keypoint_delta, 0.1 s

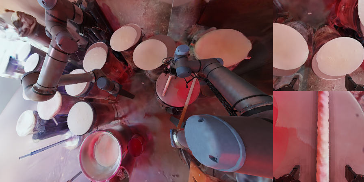R 156 767 293, -7 99 -15, -92 0 40, 88. L -357 402 576, 23 88 43, -87 -2 50, 88. Camera 1595, -23 95 20, 97 24 0

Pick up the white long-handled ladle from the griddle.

R501498501500500500500500500
